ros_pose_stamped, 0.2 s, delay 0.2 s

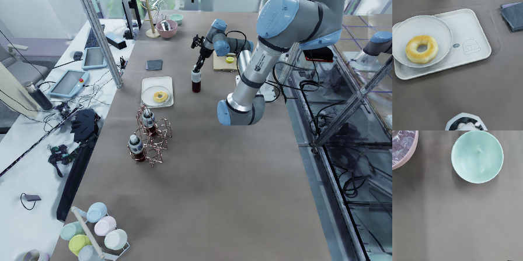R 476 -883 238, -1 -9 -100, -5 -99 9, 87. L 416 23 202, 42 -6 -91, -14 -99 0, 50. Camera 382 1117 1027, 2 -58 -81, -100 -3 0
right_pose: {position: {x: 0.4756, y: -0.8833, z: 0.2383}, orientation: {x: 0.999, y: -0.027, z: -0.004, w: 0.043}}
right_gripper: {position: 0.0874}
left_pose: {position: {x: 0.4165, y: 0.0228, z: 0.2017}, orientation: {x: 0.974, y: -0.068, z: 0.217, w: 0.014}}
left_gripper: {position: 0.0496}

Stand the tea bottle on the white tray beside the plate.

left_pose: {position: {x: 0.4185, y: 0.0217, z: 0.2043}, orientation: {x: 0.974, y: -0.067, z: 0.217, w: 0.016}}
left_gripper: {position: 0.0015}
